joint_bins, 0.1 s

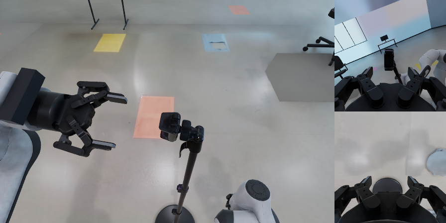R joints 0 -40 0 -154 0 113 45, 330 -248 295, -2 -1 -100, -100 -2 2, 85. L joints -65 -29 51 -78 -63 85 39, 357 125 911, -14 -99 -7, -91 15 -38, 85. Camera 139 26 1178, 68 1 -73, 1 -100 0

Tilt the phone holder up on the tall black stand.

128 128 128 128 128 128 128 255 127 128 128 128 128 128 128 254
